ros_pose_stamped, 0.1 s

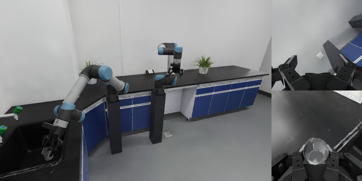R 766 -796 111, 53 -47 -71, -66 -75 0, 42. L 329 299 316, 1 -1 -100, -68 -74 0, 85. Camera 1490 -500 757, -87 29 -39, 31 95 0
right_pose: {position: {x: 0.7658, y: -0.7956, z: 0.1111}, orientation: {x: 0.865, y: -0.327, z: 0.356, w: 0.135}}
right_gripper: {position: 0.0416}
left_pose: {position: {x: 0.3287, y: 0.2989, z: 0.3155}, orientation: {x: 0.932, y: -0.363, z: 0.007, w: 0.005}}
left_gripper: {position: 0.0850}

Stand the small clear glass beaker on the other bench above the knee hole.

right_pose: {position: {x: 0.7798, y: -0.6925, z: 0.1567}, orientation: {x: 0.880, y: -0.283, z: 0.363, w: 0.117}}
right_gripper: {position: 0.0016}
